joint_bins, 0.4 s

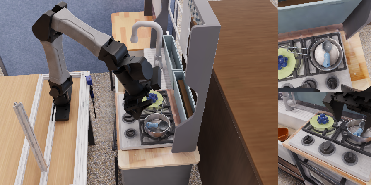R joints -32 92 71 -43 -10 -19, 303 -170 106, 45 -9 -89, -18 -98 1, 72. Camera 250 -908 899, 6 72 -69, 100 -9 -1

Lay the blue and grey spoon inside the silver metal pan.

127 122 124 125 128 127 255
